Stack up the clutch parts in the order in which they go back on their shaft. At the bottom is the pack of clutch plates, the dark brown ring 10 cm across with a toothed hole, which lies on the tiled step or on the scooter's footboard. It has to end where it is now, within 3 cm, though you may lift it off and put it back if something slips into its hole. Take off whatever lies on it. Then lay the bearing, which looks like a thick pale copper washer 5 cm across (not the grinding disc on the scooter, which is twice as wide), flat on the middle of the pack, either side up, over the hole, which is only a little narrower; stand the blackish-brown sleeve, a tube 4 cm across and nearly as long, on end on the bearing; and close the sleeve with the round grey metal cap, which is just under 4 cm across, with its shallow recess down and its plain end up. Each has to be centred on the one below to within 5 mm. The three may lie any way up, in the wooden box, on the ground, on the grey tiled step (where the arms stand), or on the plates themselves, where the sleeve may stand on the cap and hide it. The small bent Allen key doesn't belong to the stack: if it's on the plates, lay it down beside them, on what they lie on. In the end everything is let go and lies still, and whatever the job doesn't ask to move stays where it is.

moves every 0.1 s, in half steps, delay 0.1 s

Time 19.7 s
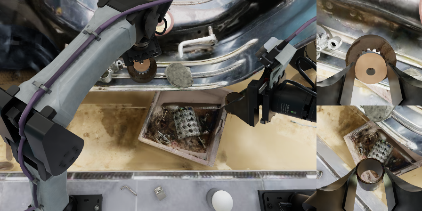C572 R546602290436562545570523568041 L490624332481589541592502539052

L500508498
L500506498
L499504496
L499504496
L499504496
L499504496
L499504496
L499504496
L499504496
L499504496
L499504496
L499504496
L499504496
L499504496
L499502496
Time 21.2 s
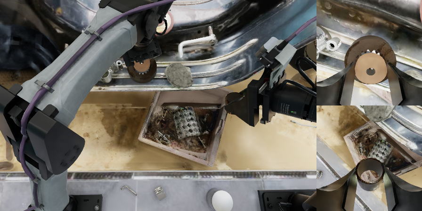C572 R546602290436562545570523568041 L490625332480589541592502539052

hold
hold
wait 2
L500504500
L500510500498498500490
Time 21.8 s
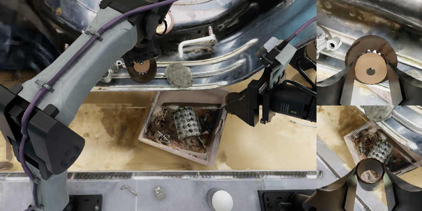C572 R546602290436562545570523568041 L490626332480589540592503539052

L502510500
L502510502
L502508502
L502506502
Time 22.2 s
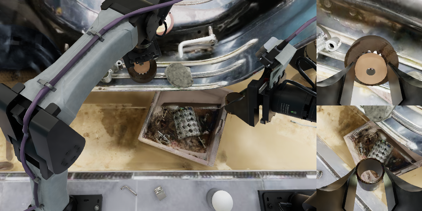C572 R546602290436562545570523568041 L490627332480589540592503540052

L500504502498500500524
L500504500498500500524
L500504500498500500521
hold
